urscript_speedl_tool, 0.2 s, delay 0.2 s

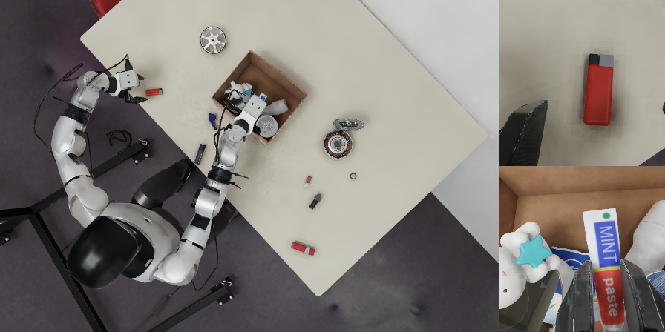R 22 1089 233, 43 58 70, 82 7 -57, 17. L -338 1130 298, 62 78 8, 15 -2 -99, 63. Camera 1186, 0 100 5, 100 0 0

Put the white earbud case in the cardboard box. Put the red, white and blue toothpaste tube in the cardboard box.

speedl(in_tool([0.002, -0.004, -0.001, 0.05, -0.01, -0.01]), a=5) # right
rq_move(151) # right
speedl(in_tool([0.000, 0.000, 0.000, 0.00, 0.00, 0.00]), a=5) # left
rq_move(63) # left
